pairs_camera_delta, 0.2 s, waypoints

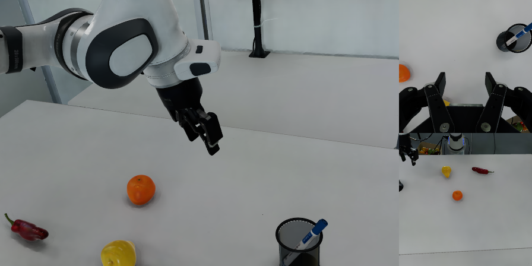R 7 19 850, 31 71 63, 58 38 -72, 65. Camera 757, -14 -83 -54

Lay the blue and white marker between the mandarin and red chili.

position x=+37 y=+13 z=-11 rotation rx=+0.8 ry=+6.1 rz=+1.5 grip=-4
